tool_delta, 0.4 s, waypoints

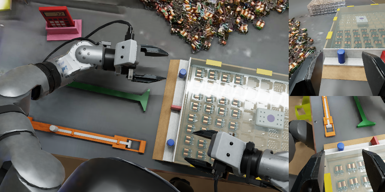R 100 619 40, -80 54 27, 34 3 94, 49. L 41 642 220, 98 17 -6, -8 10 -99, 49. Camera 724, 0 97 23, 100 0 0

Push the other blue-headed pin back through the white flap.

done
